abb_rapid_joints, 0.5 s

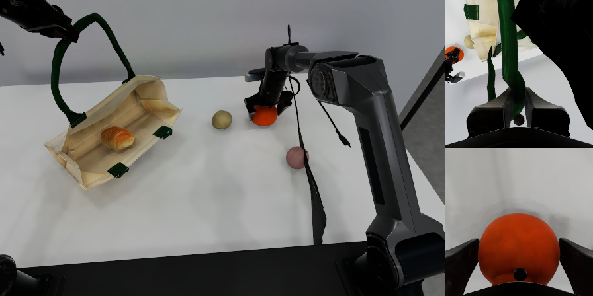R joints 5 148 -112 2 51 -3, 519 -200 38, 18 3 -98, -19 98 0, 86. L joints -3 88 -84 -19 56 33, 406 237 370, 56 -30 -77, 47 88 0, 14. Camera -119 -32 623, 65 -3 -76, -6 -100 0
T_ROB_R: MoveAbsJ [5.0,147.9,-112.4,1.6,50.8,-2.7], vmax, fine, tool0;
T_ROB_R: g_MoveTo 85.7;
T_ROB_L: MoveAbsJ [-3.1,87.8,-84.4,-18.5,55.6,32.5], vmax, fine, tool0;
T_ROB_L: g_MoveTo 13.9;

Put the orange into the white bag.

T_ROB_R: MoveAbsJ [4.9,147.8,-112.4,1.5,49.9,-2.8], vmax, fine, tool0;
T_ROB_R: g_MoveTo 35.2;
T_ROB_L: g_MoveTo 0.0;
